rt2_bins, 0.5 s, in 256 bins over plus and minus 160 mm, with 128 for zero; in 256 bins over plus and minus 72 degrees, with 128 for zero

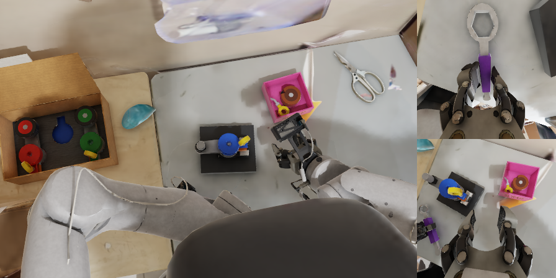R 378 -183 113, 65 28 -71, 38 -93 -2, 50. L 237 11 14, 11 5 -99, 70 -72 4, 23. Camera 183 36 1088, 23 -4 -97, -16 -99 0

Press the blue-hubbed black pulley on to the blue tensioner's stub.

0 129 121 129 126 134 127 147 128 128 126 128 128 129 136
